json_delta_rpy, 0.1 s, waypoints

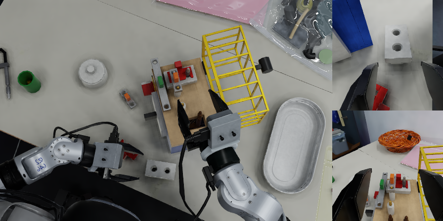R 305 -30 259, 73 67 -14, 66 -75 -8, 55. L 180 49 44, 20 -86 -46, -98 -22 0, 50. Camera 101 -53 940, 24 9 -97, 37 -93 0

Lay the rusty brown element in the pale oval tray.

{"right": {"position": {"x": -15.9, "y": 3.3, "z": -43.8}, "rotation": {"roll": -5.2, "pitch": 1.4, "yaw": -3.4}, "grip": 0.69}, "left": {"position": {"x": 0.3, "y": 0.5, "z": -0.4}, "rotation": {"roll": 0.0, "pitch": 0.3, "yaw": 0.1}, "grip": 0.62}}
